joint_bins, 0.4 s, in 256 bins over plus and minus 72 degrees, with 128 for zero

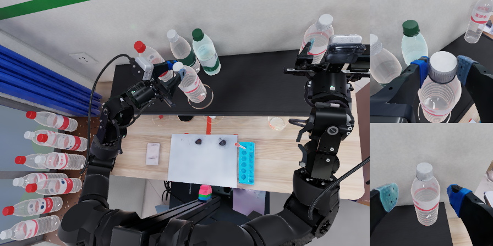R joints 29 45 8 91 42 -1 -47, 442 -350 412, 96 -12 -24, -12 -99 0, 56. L joints -51 -29 37 100 -56 1 48, 411 -7 410, 68 -68 -27, -70 -71 1, 30. Camera 151 -212 897, 20 34 -92, 8 -94 -33

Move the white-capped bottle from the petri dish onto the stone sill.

128 128 128 128 128 128 128 154 128 127 128 128 128 128 128 0
